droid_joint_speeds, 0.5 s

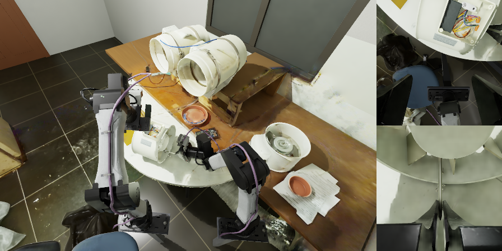R joints 31 111 44 41 -40 -19, 324 104 18, 26 90 -34, 96 -27 3, 5. L joints 12 85 109 -87 6 9, 274 254 281, 46 0 -89, 2 -100 2, 87. Camera -120 34 827, 62 2 -78, 6 -100 2

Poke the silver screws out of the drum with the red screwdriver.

[-0.01, 0.07, -0.01, -0.01, 0.00, 0.00, 0.97, 0.00, 0.00, 0.00, 0.00, 0.00, 0.00, 0.00]
